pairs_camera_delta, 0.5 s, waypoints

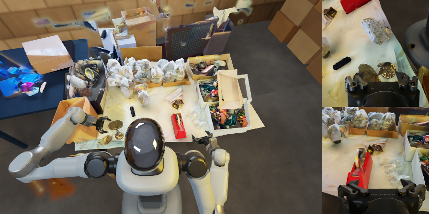R 274 186 1284, -23 -37 90, 96 -25 15, 102. L -372 146 1296, 47 31 83, -19 95 -25, 80. Camera 1368, 2 -52 -86

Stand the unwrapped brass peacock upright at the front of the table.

L: position x=+11 y=-12 z=+16 rotation rx=-1.8 ry=+4.1 rz=+30.7 grip=-11
